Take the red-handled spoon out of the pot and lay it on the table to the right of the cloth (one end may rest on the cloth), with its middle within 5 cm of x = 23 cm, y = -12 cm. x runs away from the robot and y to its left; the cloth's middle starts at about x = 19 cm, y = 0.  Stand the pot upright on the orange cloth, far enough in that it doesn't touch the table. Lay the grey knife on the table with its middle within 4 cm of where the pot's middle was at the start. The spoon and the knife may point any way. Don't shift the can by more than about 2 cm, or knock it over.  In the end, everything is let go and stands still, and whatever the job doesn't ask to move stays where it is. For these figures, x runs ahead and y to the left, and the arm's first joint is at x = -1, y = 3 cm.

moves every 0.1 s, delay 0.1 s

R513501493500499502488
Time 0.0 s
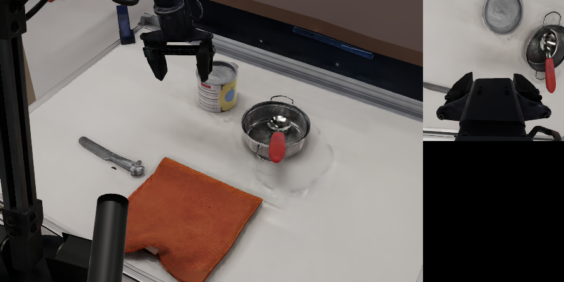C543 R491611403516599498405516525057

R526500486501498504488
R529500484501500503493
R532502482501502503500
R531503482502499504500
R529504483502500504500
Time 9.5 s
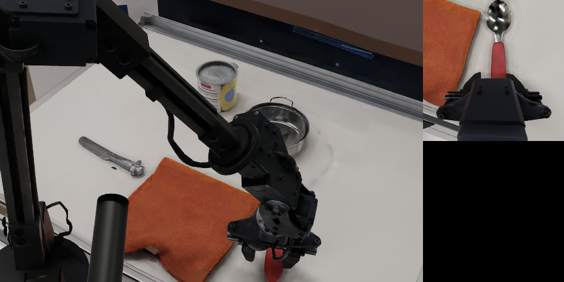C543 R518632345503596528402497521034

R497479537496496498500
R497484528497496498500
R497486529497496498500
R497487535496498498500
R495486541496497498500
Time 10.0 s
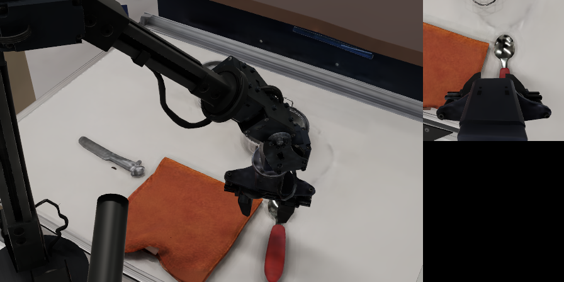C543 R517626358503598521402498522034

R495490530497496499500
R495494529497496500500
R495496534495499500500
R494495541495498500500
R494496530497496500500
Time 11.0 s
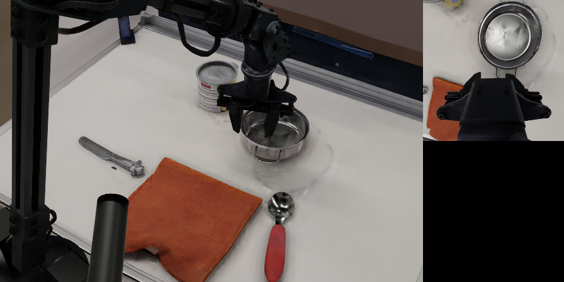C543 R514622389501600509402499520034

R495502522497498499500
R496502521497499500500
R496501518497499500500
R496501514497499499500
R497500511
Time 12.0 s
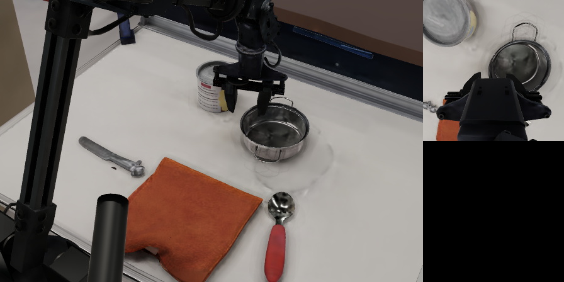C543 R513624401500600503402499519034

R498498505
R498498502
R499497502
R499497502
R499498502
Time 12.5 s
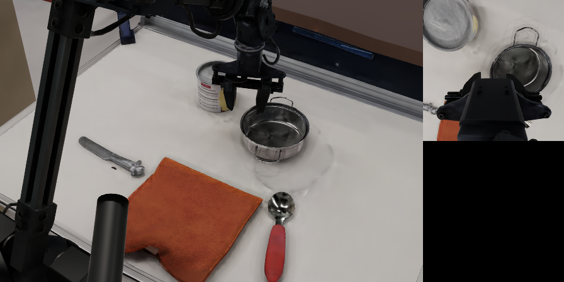C543 R513624402500600502402500519034

R499499502
hold
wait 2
R498513498
R496526495
R497527496
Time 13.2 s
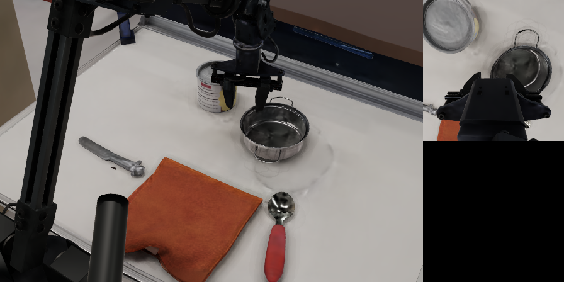C543 R513625403501600503402501518034

R497524496
R498515498
R498511498
R499507499499500501467
R499504499499500501467
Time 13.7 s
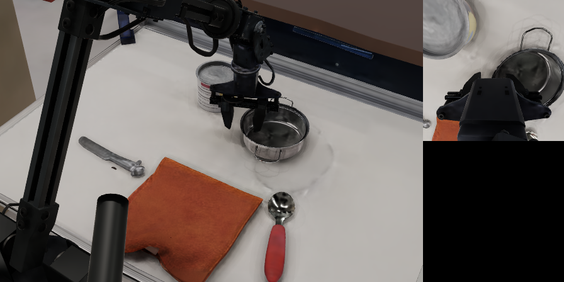C543 R512633402501600502402501518027

R499503499500500501481
R499502499500500501494
R499502499500500500494
R499502499500500500494
R499492499
R499484499
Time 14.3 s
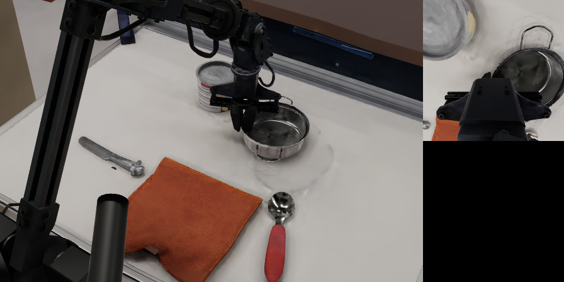C543 R512633402501600501402501519007

R499471499
R499462497
R499466497
R500469497504500498496
R501480498503500498496
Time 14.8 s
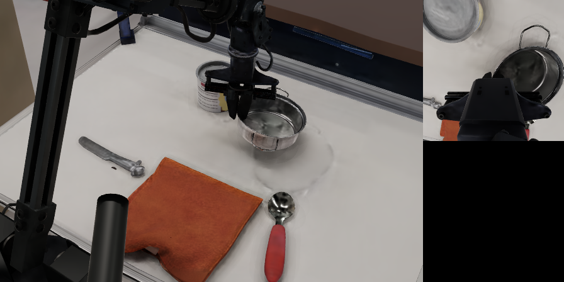C543 R510624399498600498402499518005

R501489499
R502493500
R502493500
R501493500
R502494500
R502495500
R502497500
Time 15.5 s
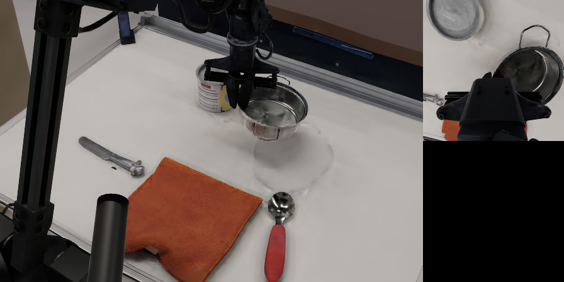C543 R510621400500600500402500518005

R501498499
hold
hold
hold
hold
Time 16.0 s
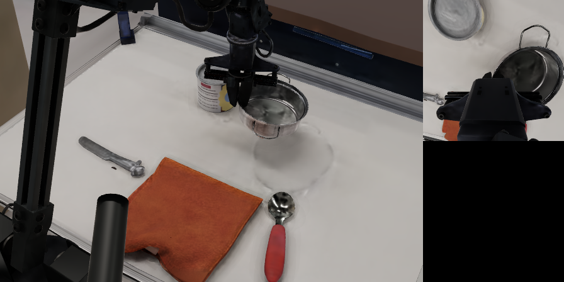C543 R510620400500600501402500518005

R491501488500497499496
R483501476500494499496
R479499470500493498496
R478499472501492498496
R477501472501491498496
R477502472501491498496
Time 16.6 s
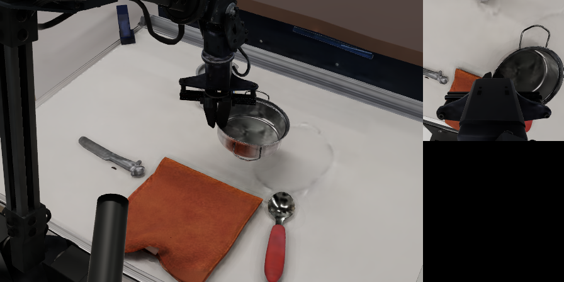C543 R501620387501600499401501511005

R477503472501491498496
R477504472501490498496
R478505472501490498496
R480508475501491498496
R482510479500493498496
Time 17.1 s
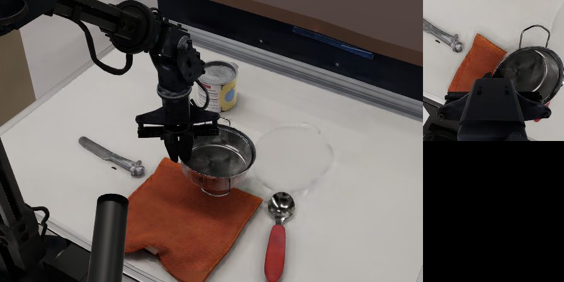C543 R490622373504600500400504497005

R485510483500494498496
R488508487501494499496
R490507489501495499496
R494504494501497499496
R496506497
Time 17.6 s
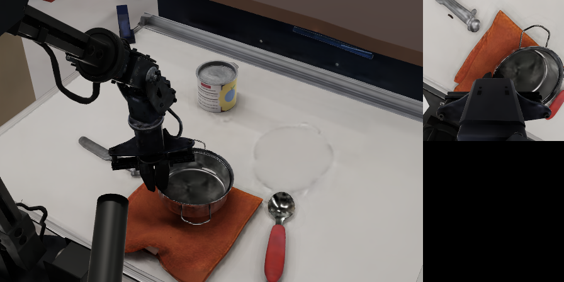C543 R484626365505600500401505489005

R497508499
R497509497500498500496
R497509497
R497509497
R497509497499498500496
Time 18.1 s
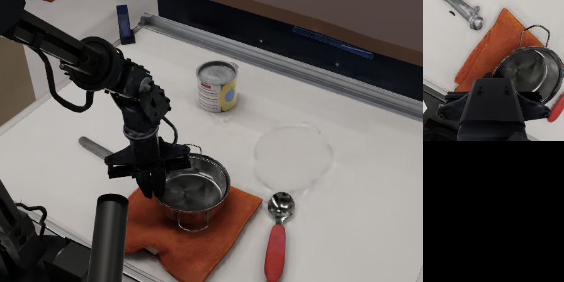C543 R483628364507600503401507488005

R496509497
R497507498498498501534
R498505498499499501534
R498504499499499500525
R498504499499499501506
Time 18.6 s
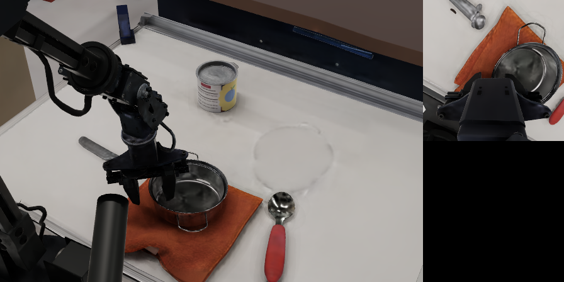C543 R482629364507600503401508486035

R498504498
R498504499
R499503499
R499502499
hold
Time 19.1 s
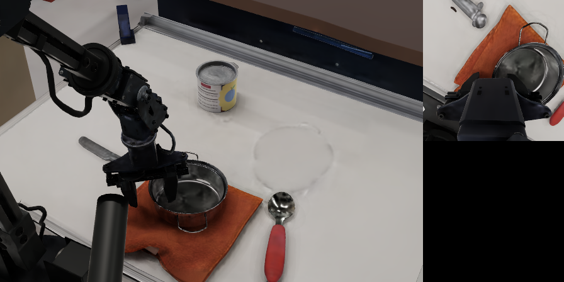C543 R482630364507600503401507485038

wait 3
R499484503
R498468503
R494472512501492500500
R492480524504484499500
R487489524501480500500
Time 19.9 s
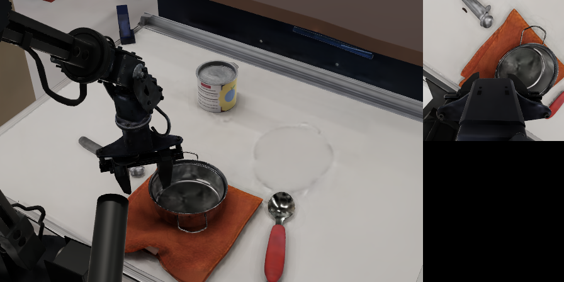C543 R480624365506600501403506477038

R486492524500481501500
R486496524499481502500
R485498524499481502500
R485501523499481502500
R485502522499481502500
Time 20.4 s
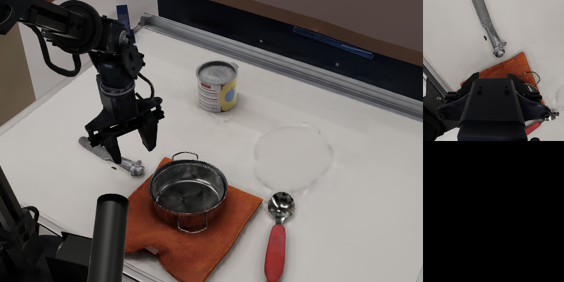C543 R475621376504600502417505444038

R491501514499489501500
R492502512500491501500
R492504513500489502500
R491505514500489502500
R494502509500494501500
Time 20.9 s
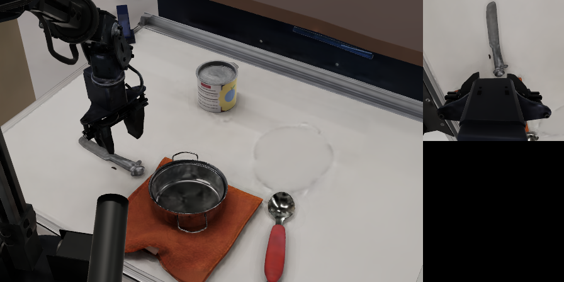C543 R470624382501600501432501426038

R496501508500495501500
R496503508500494501500
R496504507500494501500
R496503507501495501500
R497504508501495501500
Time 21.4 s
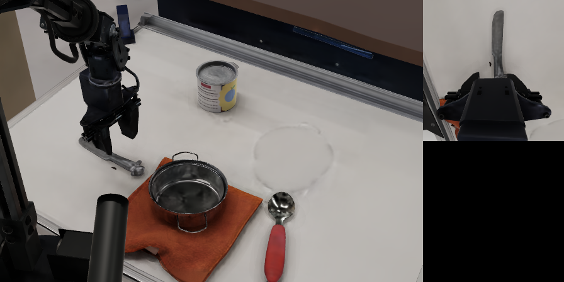C543 R469626384500600498441499419038

R496504508501495501500
R497502507501497500500
R498499505
R499498505
R500497505
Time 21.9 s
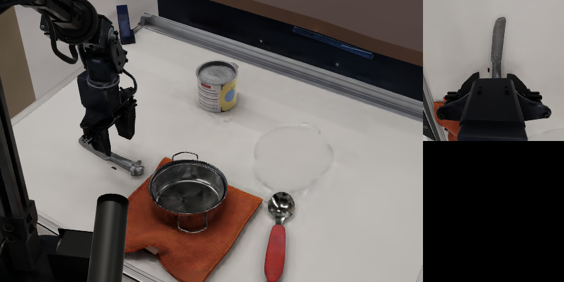C543 R467628386499600498446498416038

R500498504
R500498504
R500498503
hold
hold
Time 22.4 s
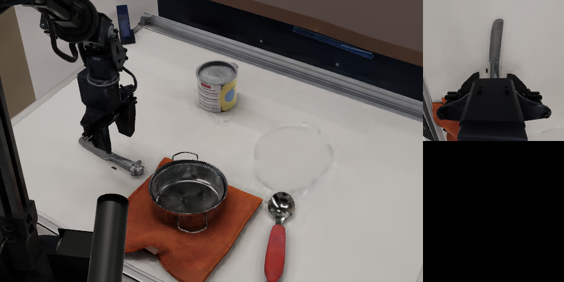C543 R467628387500600499446499416038

hold
R502514497
R505528494
R504528494
R501523492497502501500
R501516494498502501500
R501513494
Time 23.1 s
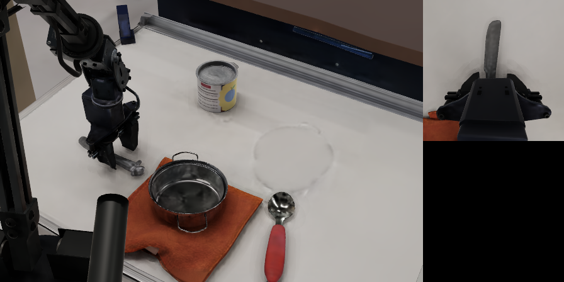C543 R468636388500600503447502415038

R501508495498501501462
R502507495498501501462
R502507494498501500476
R502507495498500500484
R502507495498501500484
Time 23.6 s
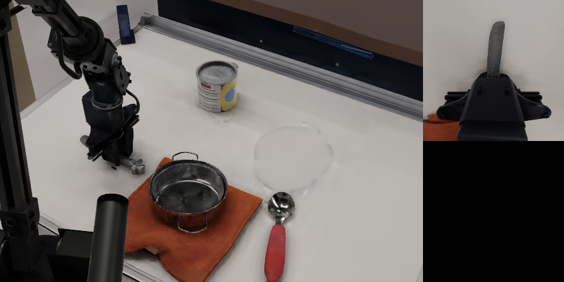C543 R467637388499600503447502415017

R502507495498500500484
R503498495
R502490495
R503479496
R505468498
R508468502
R510474504503501499490
R508484503
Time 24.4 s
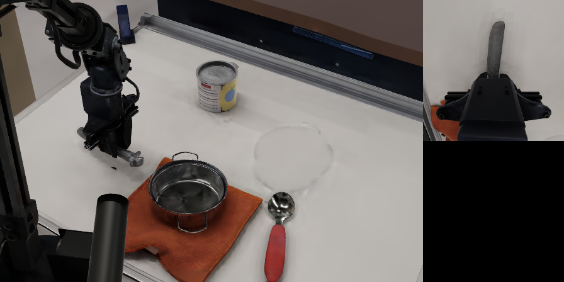C543 R468630386497600499446497416017

R505491502
R504493501
R503494500
R503494501
R503494501
R503495501
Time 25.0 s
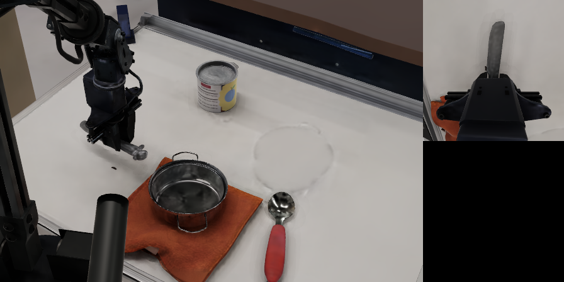C543 R469628386498600499446498416017

R502497500
R501498500
hold
hold
R513494505
R526489509
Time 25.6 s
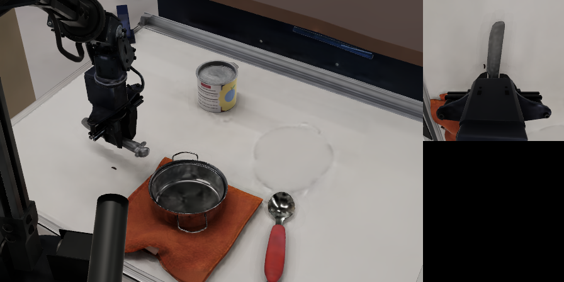C543 R470626387498600500447499415017

R534487513
R523494507
R524500505
R529503506
R536503507
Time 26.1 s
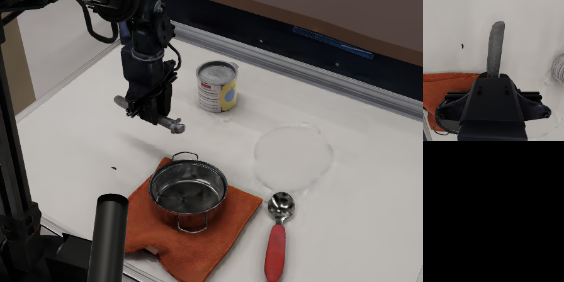C543 R483620391499600503447502415017

R526504504
R525508503
R530509505
R536511505
R525509503498502501490
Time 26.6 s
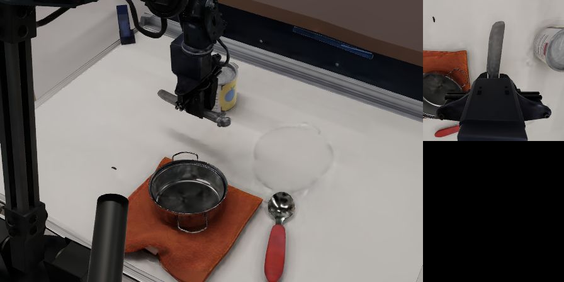C543 R499620395499600503447502415017

R524512502
R529515504
R535517504
R524514501
R521517501
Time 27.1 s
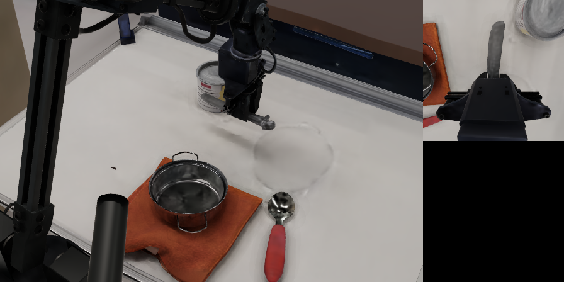C543 R513624397500600503446502416017

R521519502
R521521502
R518519500
R514516500
R508512499
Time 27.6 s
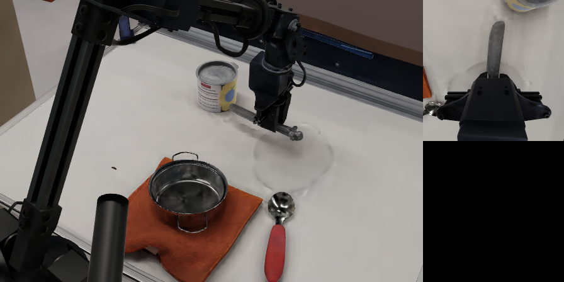C543 R523630398500600503446502416017

R504512498
R502514499
R503515499
R502514500
R503513500
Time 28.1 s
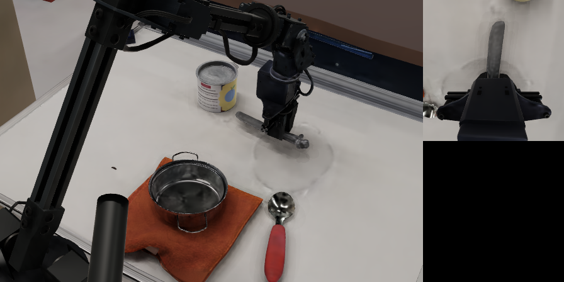C543 R525633397498600501446500416017

R503513499
R502512499
R500509500499500501514
R500507500499500501514
R500506500500500500512
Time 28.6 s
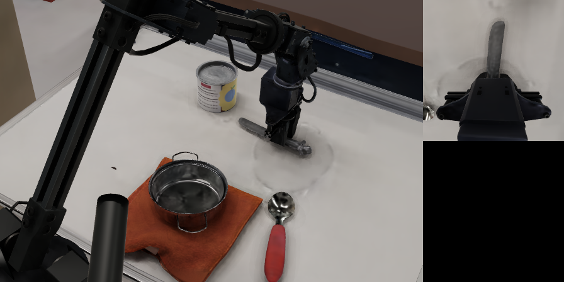C543 R526635397498600501446499416023

R499507499
R499507499
R499505499
R499503500
R499502500
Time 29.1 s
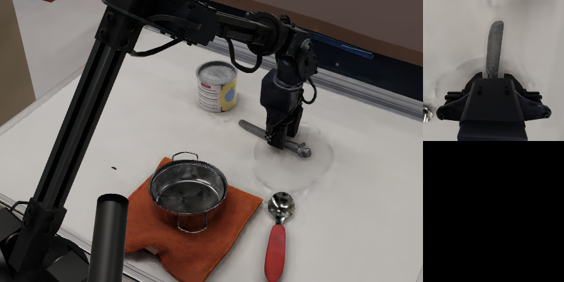C543 R526636398498600501446499416030

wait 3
R500488500
R500476500
R501463501500500500526
R502453501501500499526
R503458503503500498515
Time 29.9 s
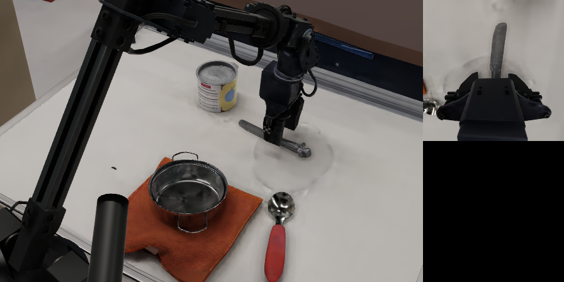C543 R525631397495600499446496416048

R502470502
R502483501
R501489501
R501492499
R501492500
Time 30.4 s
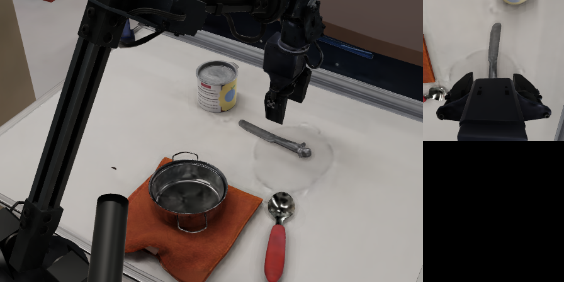C543 R526622398497600500446498416056

R501492500
R501493500
R501495500
R501497499
hold
hold
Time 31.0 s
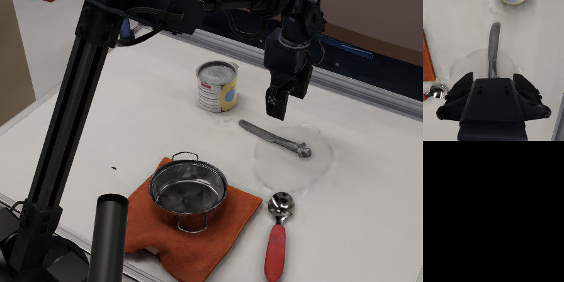C543 R526621398497600501446499416056

hold
hold
hold
hold
hold
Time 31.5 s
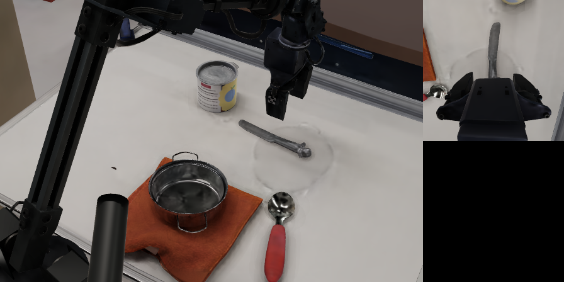C543 R526620398497600501446499416056

hold
hold
hold
hold
hold
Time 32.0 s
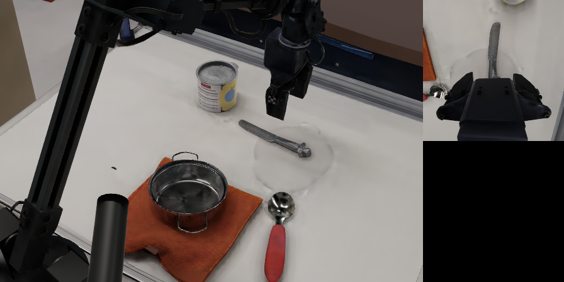C543 R526620398497600501446499416056

hold
hold
hold
hold
hold
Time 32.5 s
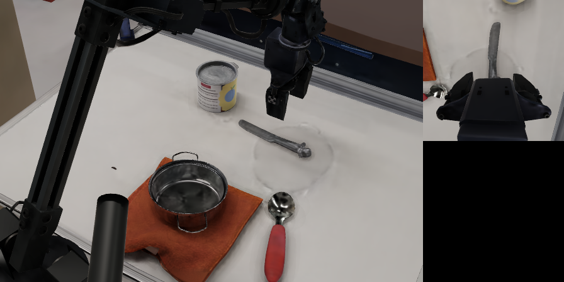C543 R526620398497600501446499416056

done
